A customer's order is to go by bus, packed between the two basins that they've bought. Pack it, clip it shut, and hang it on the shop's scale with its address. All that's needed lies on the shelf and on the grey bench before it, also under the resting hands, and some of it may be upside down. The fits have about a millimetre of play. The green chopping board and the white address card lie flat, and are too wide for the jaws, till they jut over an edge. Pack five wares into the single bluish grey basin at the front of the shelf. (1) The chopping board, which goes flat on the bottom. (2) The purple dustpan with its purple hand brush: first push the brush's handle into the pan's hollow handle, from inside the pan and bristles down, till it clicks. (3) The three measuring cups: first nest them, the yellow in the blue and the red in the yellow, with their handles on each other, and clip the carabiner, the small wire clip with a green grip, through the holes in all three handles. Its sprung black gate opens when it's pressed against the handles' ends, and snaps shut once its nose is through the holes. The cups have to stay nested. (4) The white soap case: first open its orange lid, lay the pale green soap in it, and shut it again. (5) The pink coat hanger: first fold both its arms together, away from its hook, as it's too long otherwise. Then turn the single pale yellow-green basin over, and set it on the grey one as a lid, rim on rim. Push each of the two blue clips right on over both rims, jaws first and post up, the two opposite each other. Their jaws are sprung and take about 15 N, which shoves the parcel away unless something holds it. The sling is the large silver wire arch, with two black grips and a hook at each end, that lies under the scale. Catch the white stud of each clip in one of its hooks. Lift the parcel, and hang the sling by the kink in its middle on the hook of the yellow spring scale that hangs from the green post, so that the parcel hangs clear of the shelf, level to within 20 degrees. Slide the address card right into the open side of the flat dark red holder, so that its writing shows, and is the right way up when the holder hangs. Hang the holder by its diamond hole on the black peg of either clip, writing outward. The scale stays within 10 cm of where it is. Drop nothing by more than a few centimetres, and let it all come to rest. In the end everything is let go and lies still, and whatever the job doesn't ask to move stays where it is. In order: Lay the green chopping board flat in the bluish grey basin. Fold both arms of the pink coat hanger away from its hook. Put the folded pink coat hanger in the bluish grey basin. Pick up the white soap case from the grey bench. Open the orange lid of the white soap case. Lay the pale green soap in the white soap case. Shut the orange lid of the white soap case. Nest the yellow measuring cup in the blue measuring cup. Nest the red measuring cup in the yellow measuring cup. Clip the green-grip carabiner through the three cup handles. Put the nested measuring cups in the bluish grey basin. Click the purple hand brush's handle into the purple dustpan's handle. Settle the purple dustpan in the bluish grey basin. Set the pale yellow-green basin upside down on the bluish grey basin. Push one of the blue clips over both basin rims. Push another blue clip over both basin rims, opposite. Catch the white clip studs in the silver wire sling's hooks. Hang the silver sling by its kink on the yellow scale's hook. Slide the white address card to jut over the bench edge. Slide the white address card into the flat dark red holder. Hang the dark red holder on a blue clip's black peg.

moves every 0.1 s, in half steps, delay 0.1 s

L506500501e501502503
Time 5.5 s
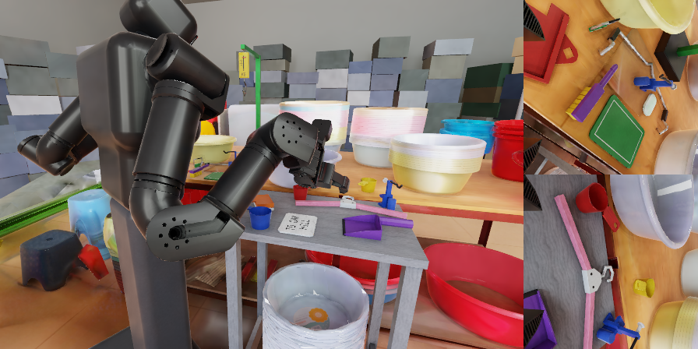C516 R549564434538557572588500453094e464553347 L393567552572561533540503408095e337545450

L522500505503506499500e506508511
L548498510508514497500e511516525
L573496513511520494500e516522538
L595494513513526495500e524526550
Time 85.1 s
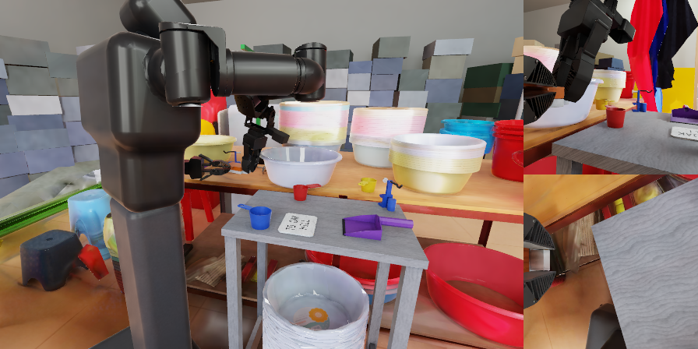C516 R487568496479597515443500418024e530487421 L471563495600503499497600494005e348511527

L505474509471500522496
L506474511471500520496
L507474514471500520496
L509474515471500520496
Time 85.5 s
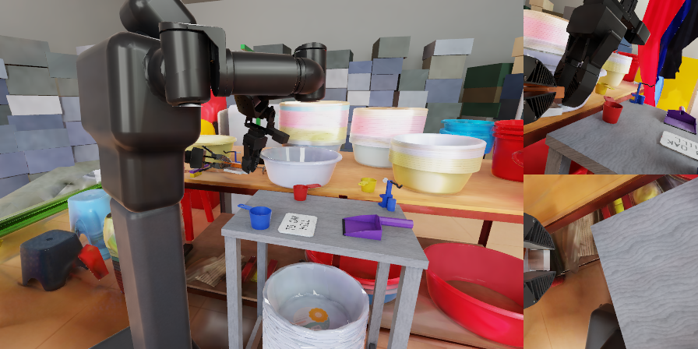C516 R488568496479597515442500418024e530487421 L472558496598519497481594472005e343504527

L510476517471500520496
L510478517471500520496
L511480520471500520496
L511480520473500521496
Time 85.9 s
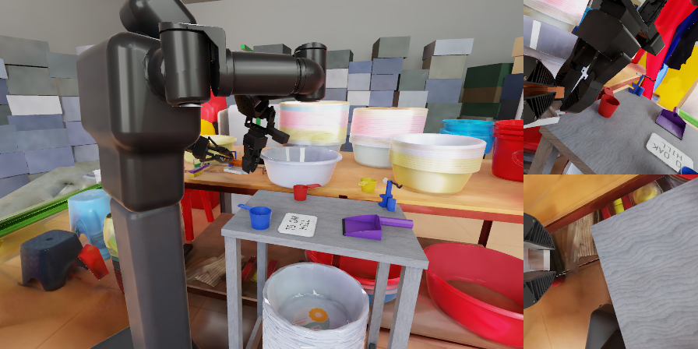C516 R488568496479597515442500418024e530487421 L474554499594533490467581451005e340498526

L512482523473500521496
L514484524472498518496
L514486524474498519496
L516488524473500521496
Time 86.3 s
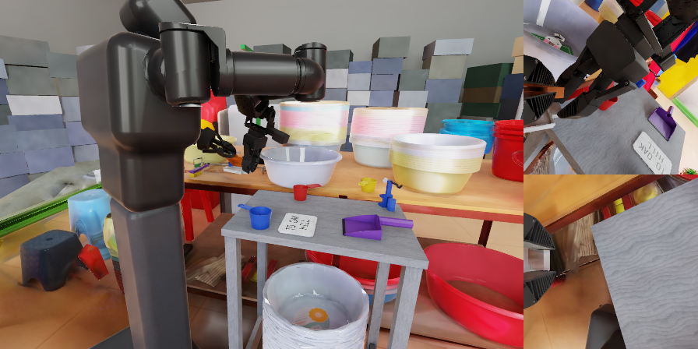C516 R488568496479597515443500418024e530487421 L476551502588544481455562435005e341496527

L517490527471500520496
L517492527471500520496
L517496527473498521496
L517498527473498521496
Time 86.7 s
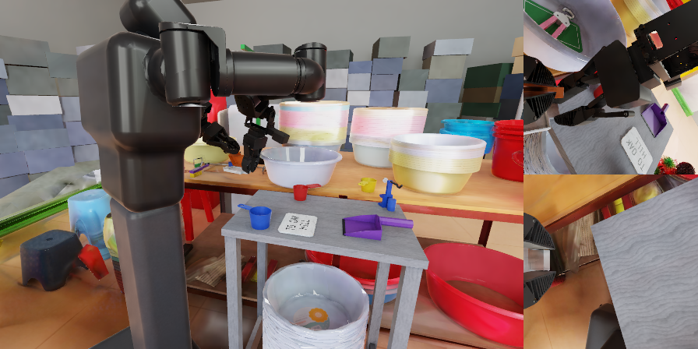C516 R488568496479597515442500418024e530487421 L479549506580552470447538424005e346495530

L517500527473500521496
L517502527472500523496
L517504527471498522496
L517506527471498522496
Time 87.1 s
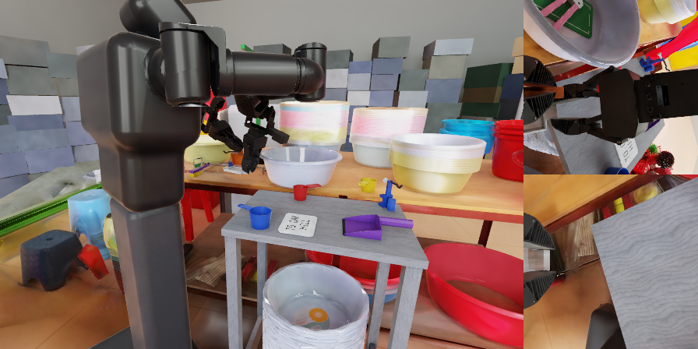C516 R487568496479597515443500418024e530487421 L481548510571556458443511419005e354495534

L517508527472500523496
L516510524472500523496
L516512524471498520496
L514514522474498519496
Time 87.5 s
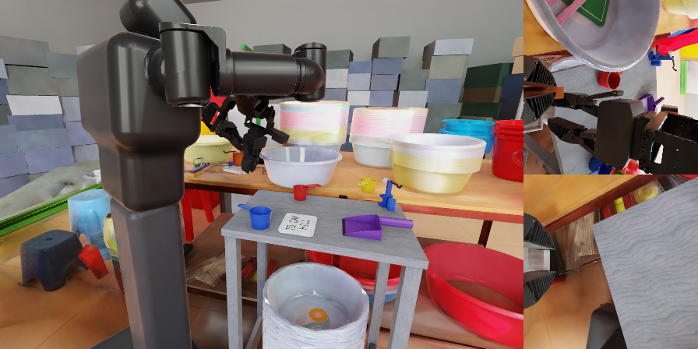C516 R487568496479597515443500418024e530487421 L484549515562555445443484419005e362496537

L509510515483500514496
L504508506495500507522
L501506503501500503522
R503502497 L500504500502500501518
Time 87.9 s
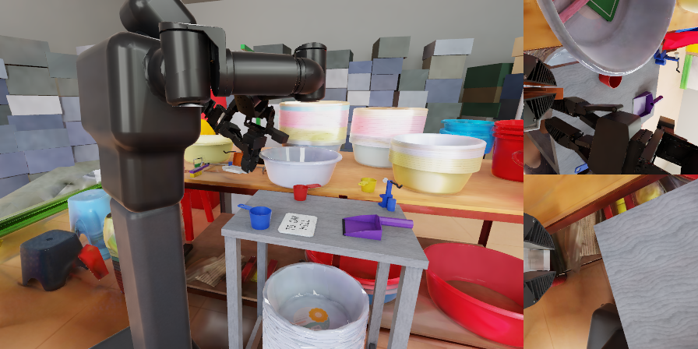C516 R486568497478596515443500418024e530487421 L485550516559555441444475421019e367497538

R506504496 L500502500500500500507
R505504498
R505504498
R506504496
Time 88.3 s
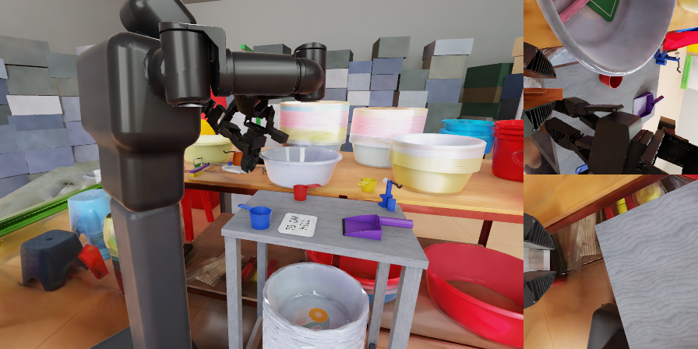C516 R486568497478596515443500418024e530487422 L486550516559555441444475421025e367497538

R506504496
R506504496 L492496508
R506504496 L487490514
R506504496 L484484521
R503504497 L488486517
L488486517
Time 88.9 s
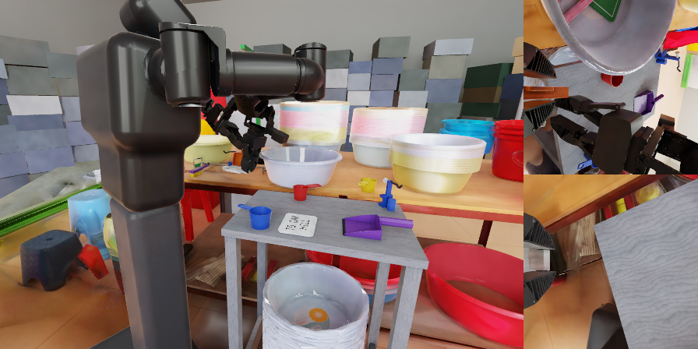C516 R487568497479597515443500418024e530487422 L483548519559555440444474421025e365496538

L486484518
L484482521
L488486517
L495492511
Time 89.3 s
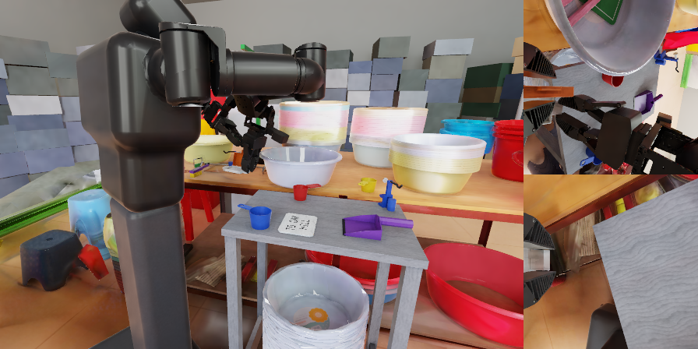C516 R487568497479597515443500418024e530487422 L480545522559555440444474421025e363495537

L500496504
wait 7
L502502514501490503500
L504504526500480504500
L504502526500478504500
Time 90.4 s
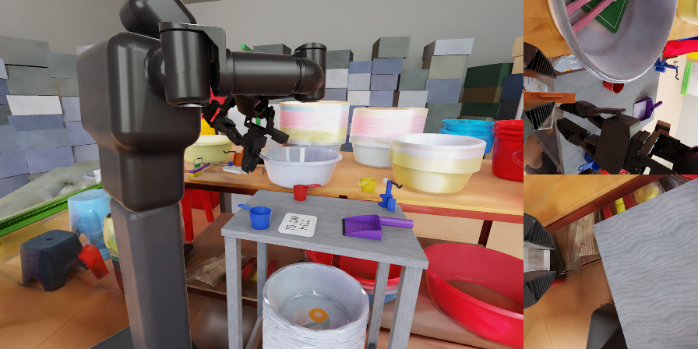C516 R487568497479597515443500418024e530487422 L480546525562556446451474417025e362494537

L502502514501486503500
L501504513501486503500
L502510521500480504500
L503512523500480504500
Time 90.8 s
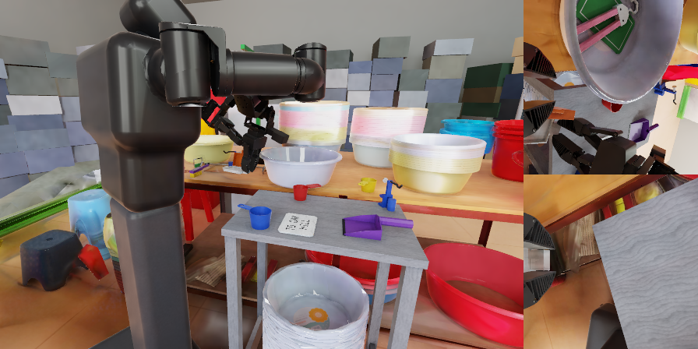C516 R487568497479597515443500418024e530487422 L481547530568558455464474411025e360494537

L501510512500488504500
L500514511500486504508
L502516516500482504508
L501520518499480506506
